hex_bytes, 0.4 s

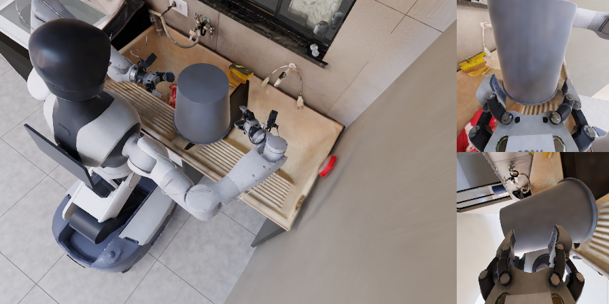R 150 886 622, -44 28 85, 0 95 -32, 69. L -162 916 763, 94 -1 -35, -35 -6 -93, 117. Camera 1353, 10 89 44, 99 -11 0

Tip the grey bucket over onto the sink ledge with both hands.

7FF8028037FB7F78047407F88038027FB7F67FE159
